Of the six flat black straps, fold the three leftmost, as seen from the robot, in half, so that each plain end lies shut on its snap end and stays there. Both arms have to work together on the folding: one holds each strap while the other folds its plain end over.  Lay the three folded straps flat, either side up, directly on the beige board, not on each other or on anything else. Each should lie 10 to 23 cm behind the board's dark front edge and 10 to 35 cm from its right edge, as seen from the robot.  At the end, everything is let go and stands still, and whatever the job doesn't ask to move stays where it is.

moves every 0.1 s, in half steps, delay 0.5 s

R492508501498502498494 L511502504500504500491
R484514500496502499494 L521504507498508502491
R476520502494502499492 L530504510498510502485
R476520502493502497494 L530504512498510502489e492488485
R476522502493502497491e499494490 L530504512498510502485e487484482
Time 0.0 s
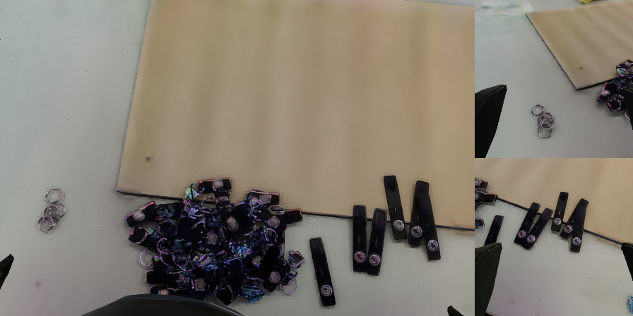C571 R567632257476560577596503528082e560628196 L431634274550527582585498448082e437642209

R478522501493504497494e500488484 L536502511500514502490
R470522501492500501492 L536500513502514502486
R472518502494500499494 L534502511501514504490
R472520500494500499491 L532502511501512504485
R472518502496500499494 L532502511499512504489e486490498
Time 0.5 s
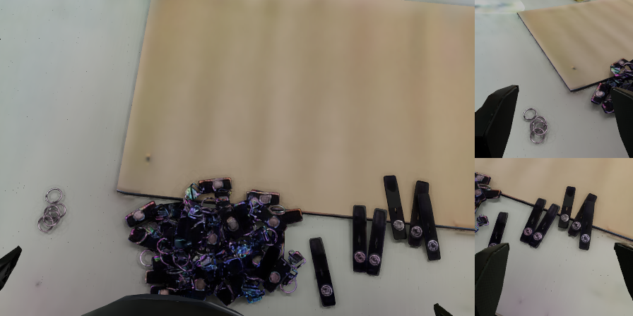C571 R563635257478562575596503526070e559628195 L435636275554529579583498444062e437642209

R470516504496500499491 L530504512499510504485e486490498
R470518504496500499494 L534504509498514502490
R470520503494500501492 L534502511500512500486
R470520503494500501494 L534502511500512502490
R470520503496500501491e515454490 L534504509498512502486
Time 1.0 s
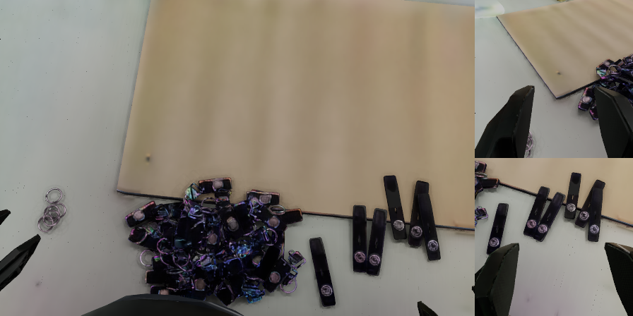C571 R559640257481567572597502523057e559624191 L442636278560529574578499437039e435641208

R472520500494502501494e515444490 L532504509499512504490
R472518504496502501492 L530504510499512504490
R471516508498502502494 L530506510499510504495
R474520504496504503500 L530506510499510504500e485492510
R472520502496504501500 L530506510499510504500e483492511
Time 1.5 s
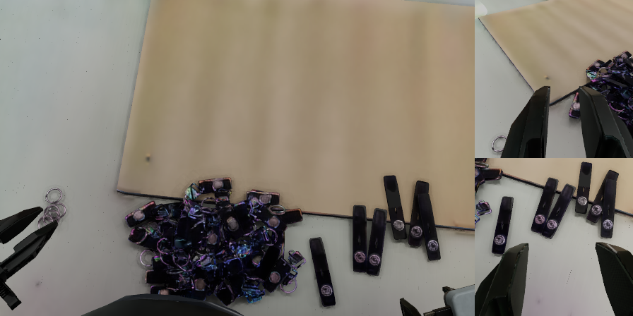C571 R554645257484571568598501522044e561617188 L448637280566530569572499431017e433640210

R474520502496504501500e525444533 L532504509498512502500
R472518504496504503500 L532502511500512500500
R475516508499506504500 L532504511498512502500
R476520502494506503500 L530506510498512502500
R476524500494506501500e517490544 L530508510498510502500
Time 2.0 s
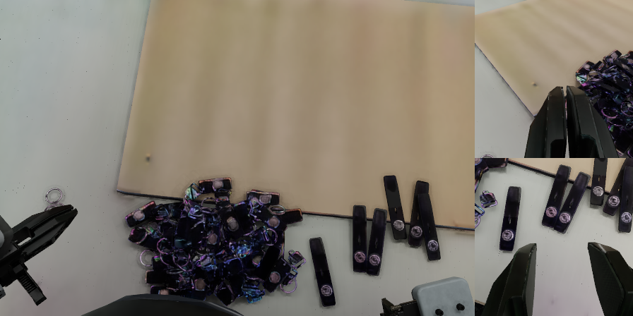C571 R549650257487576564598499521034e566605190 L455638283571534562566499425002e431640214

R475526498492506501500e517494548 L528506510498510502500
R477526495492506501500 L526506512499510504500e485492522
R481526495492506501500 L524508511499508504500e485490522
R486522490492504501500 L519504507498506502500
R486522488490504501500 L521500507500506500500
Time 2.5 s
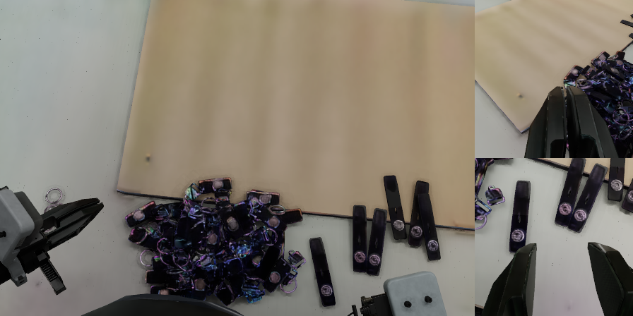C571 R544654258489578562598499519034e571599197 L462639284576534556559499420002e429640217

R486520490492504501500 L519500507500508502500
R485520492492502501500 L519502507498508500500
R486520488490502500500 L517504506498506502500
R486518490492502499500 L515504506498506502500
R486518490492500499500 L513502506
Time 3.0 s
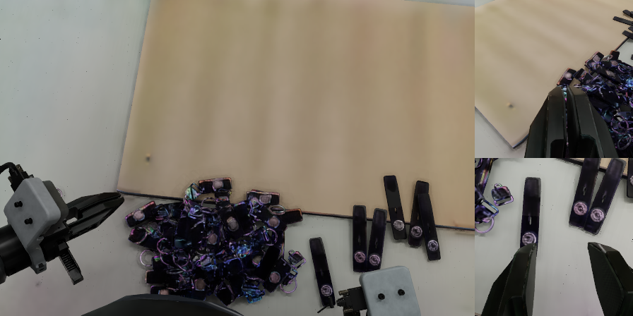C571 R540659259491579560599499517034e573601206 L467640287578536551555499416002e427639222

R489516492494500499500 L511502506500504502500
R493510495 L507502505e491490505
R493508493 L507500505500502502500e489490506
R491508495 L511498504502504500500
R492504499 L509496505
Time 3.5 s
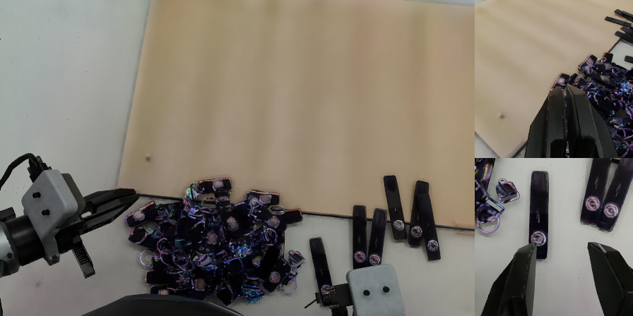C571 R537662259492581558599499515034e573607208 L471641288581537546550499413002e427639225

R494504501 L507498505502504502500
R494504501 L507496505
R494504501 L505498505
R494504501 L505498503500502502500
R494504501 L507498505
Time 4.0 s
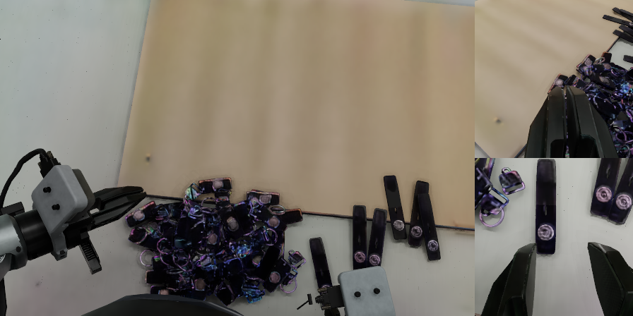C571 R536664258492583555599500514034e573611209 L473641288581538544548498412002e426638227

R494504501 L507498505502502502500
R494504501 L507500505502504500500
R492504501 L507498505
R492502501 L505498507e491490509
R494504501 L505498505503502504500e489490510
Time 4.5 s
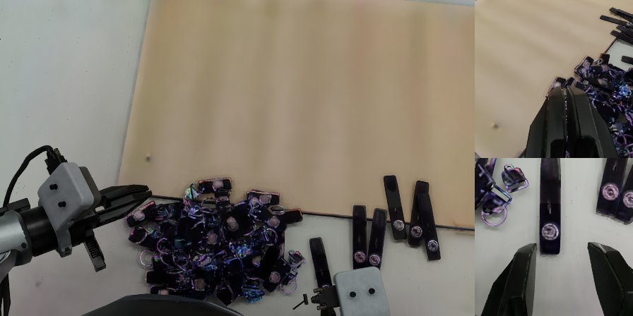C571 R535665258492583555599500514034e572613209 L475641289582538542546499411002e425638229

R494504501 L509496505
R492502503 L509496505500504500500
R494500503 L505498503
R496498501
L500496500
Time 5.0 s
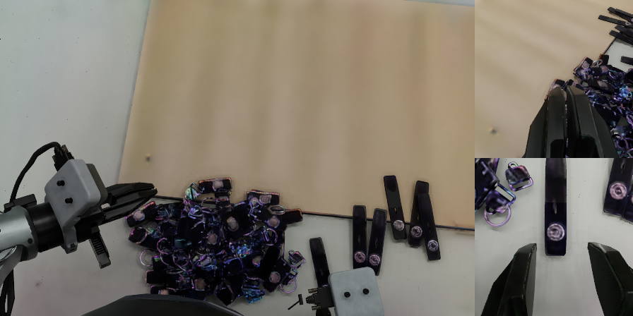C571 R534667258492583555599500514034e572616210 L476642289583539541545499411002e425638230

R496498501 L500496500
R496498501 L500496500
R496498501 L500496502
R498496500 L500496502
hold
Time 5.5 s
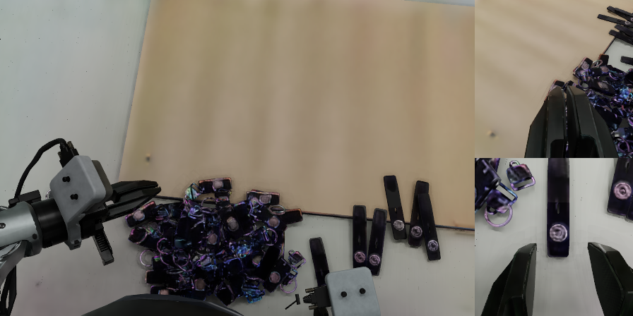C571 R533668258493583555599500514034e571617210 L477642290583539540544498410002e425637231

hold
hold
hold
R500506502
R498510502
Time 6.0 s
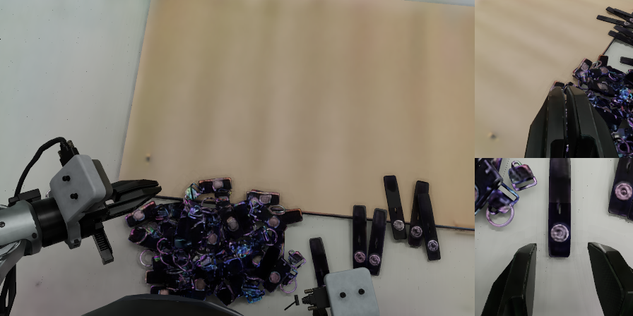C571 R533667258492583555599499515034e571617210 L477642290583539540543499410002e425637232

R500514502
R500516500
R500514500
R500514498
R500512498
R500512498
R502512498498502500500
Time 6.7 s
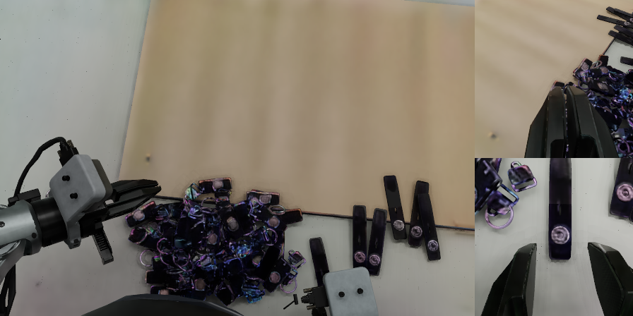C571 R533668258492583556599499515034e571618210 L477642290583539540543499410002e425637232

R502512498
R500510498
R500510500
R500510500
R500512500
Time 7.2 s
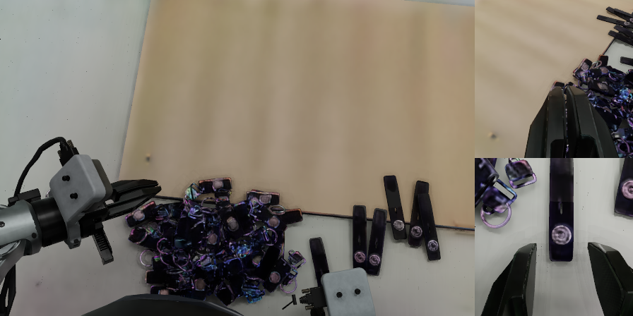C571 R533671258493583556599499515034e570620209 L477642290583539540543499410002e425637232

R498508500
R498508498
R500508498
R500506500
R500504500
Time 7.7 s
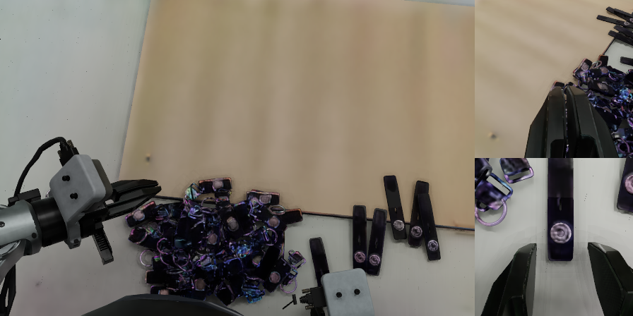C571 R533672258493583555599499514034e569621209 L477642290583539540543499410002e425637232

R498504500
hold
hold
hold
R499502496
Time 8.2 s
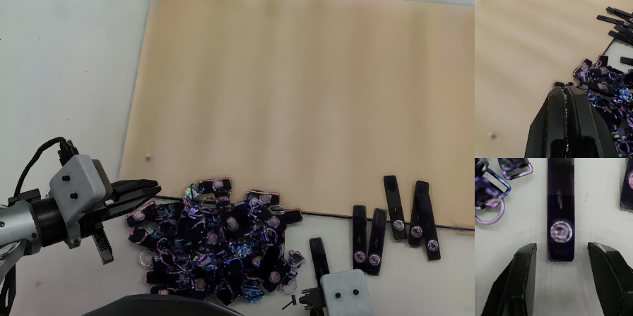C571 R533674258493583555599499514034e569621209 L477642290583539540543499410002e425637232

R500502498
R500502498498500500466
R499502496498500500466
R499502496498500500481
R499502496500500500483
R500502498500500500483
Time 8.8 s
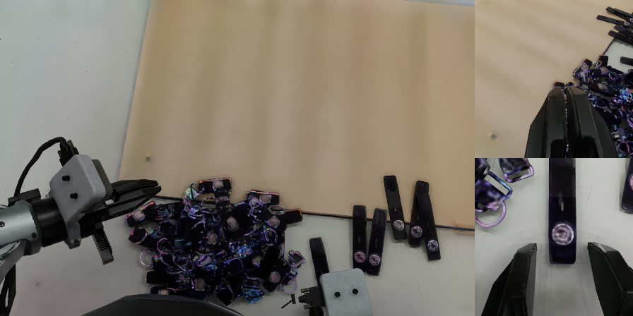C571 R533674259493583556599499514034e569622209 L477642290583539540543499410002e425637232

R500500498500500500483
R501490504
R501480510
R503462530500490500490
R504446552505482503490
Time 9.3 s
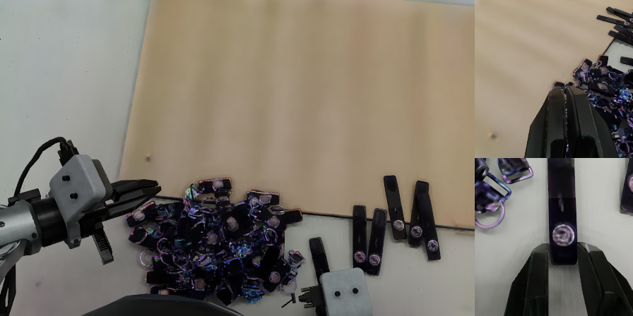C571 R533674259493583556599499514018e569621209 L477642290583539540543499410002e425637232

R507436570505478503490
R510434581503478504490
R512430593503478504490
R516432593501480504490
R518434594501480504490
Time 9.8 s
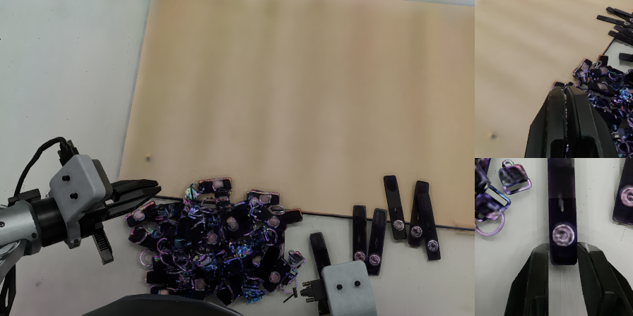C571 R534670262492583555598498518018e570619213 L477642290583539540543499410002e425637232

R521434596503480504490
R522450580502480502490
R524462563504482499490
R518476538504490499490
R512480525506496499490
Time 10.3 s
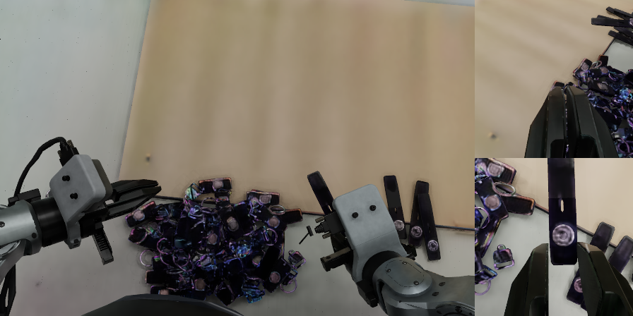C571 R535656281479581555593499537018e573611227 L477642290583539540543499410002e425637232

R504484516506500499490
R503480518508502499490
R501478518510502500490
R501478518510502500490
R500480514509502503490
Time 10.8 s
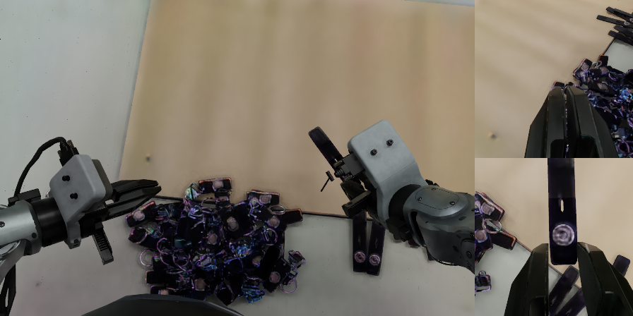C571 R538649293470582549587502550018e571607237 L477642290583539540543499410002e425637232

R501486510
R501492506
R500496502
hold
hold
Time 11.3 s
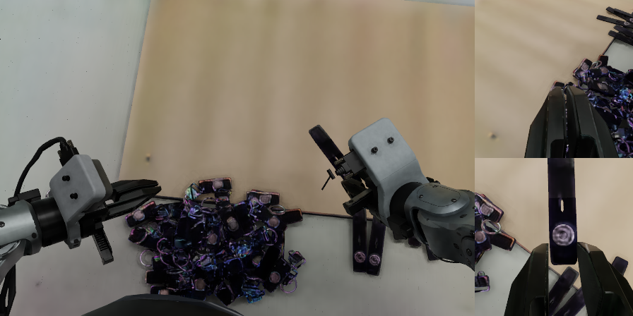C571 R538648294470581550586501550018e571607237 L477642290583539540543499410002e425637232

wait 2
L503502504500500498500e502502500
L510504515499498494500e509508509
L525510529498494488500e517514520
L541516542496492484500e527520532
L558526552494492485500e535520543
L577532553490494485500e545520554
L593542551488496490500e551516557
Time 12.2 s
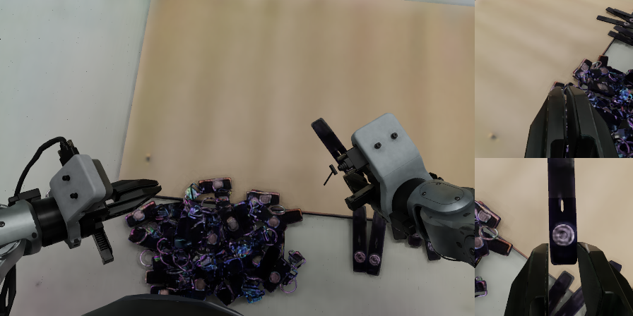C571 R539647295470580552587500550018e571607237 L477641291584538539543499410002e425637233

L608546542490500498500e556512560
L616548531493502505500e560504562
L616548521498506510500e559498558
L611546510502506514500e556492552
L598542505505506517500e554488546
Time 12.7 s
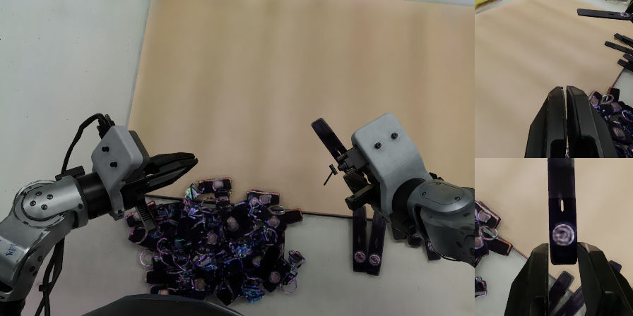C571 R539647295470580552587500550018e571607237 L490644301586529542547491412002e432640241

L583534500509506519500e546488538
L562526499509504517500e537488529
L538516498508502511500e525492516
L520506499505502505500e513496508
L512498498
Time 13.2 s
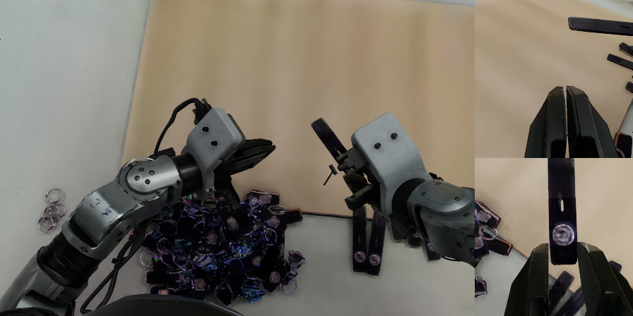C571 R539647295470580552587500550018e571607237 L514652307585534540545491411002e444641254

L508492501
L508492501
L508490501
L508490501
L506494501
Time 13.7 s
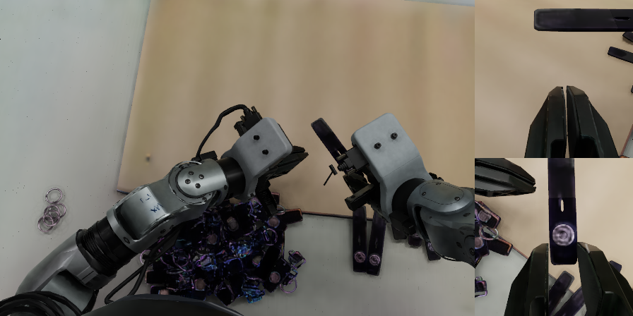C571 R539647295470580552587500550018e571607237 L523657307583540539544498410002e450639259

L504496501
hold
hold
hold
hold
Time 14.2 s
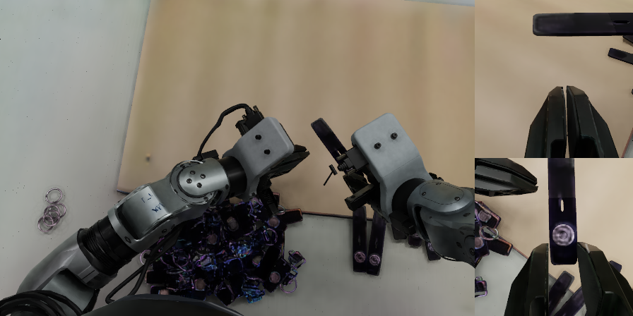C571 R539647295470580552587500550018e571607237 L523657307583540539543499410002e451639260

L522484513503502493500
L542466524506502487500
L536456521507504483500
L514460512507502483500
L502456502509502480500
L503450495511502478500
L508452487508504485500
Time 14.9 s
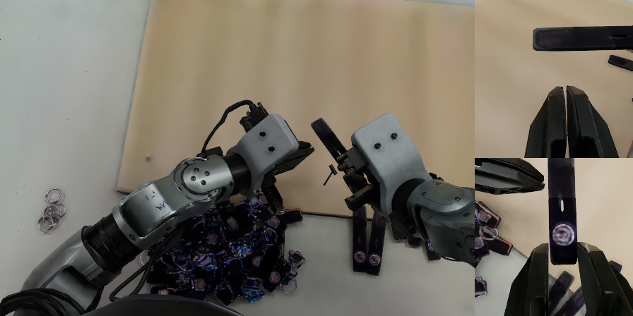C571 R539647295470580552587500550018e571607237 L528653309585536540542500409002e452638260

L511456480505502493500
L513468476
L516474473
L511484480
L513492478
